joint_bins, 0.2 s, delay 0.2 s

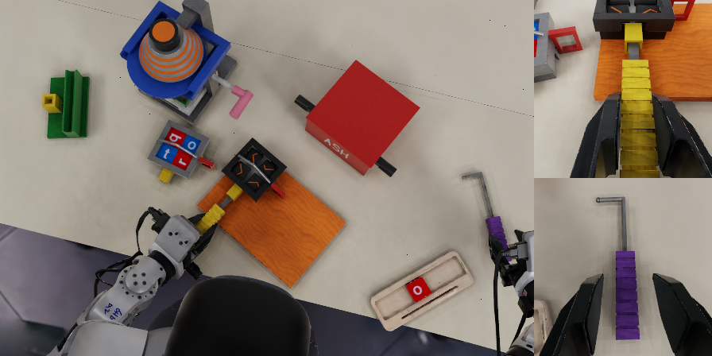R joints -15 -66 -2 42 38 7 55, 276 -374 35, 74 29 -61, 37 -93 0, 39. L joints 19 29 -14 -43 -16 34 2, 200 96 23, 77 -41 -49, -48 -88 -2, 20. Camera 85 -28 911, 23 5 -97, 21 -98 0

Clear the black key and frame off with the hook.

118 134 133 137 123 124 127 124 128 129 128 128 129 128 129 19
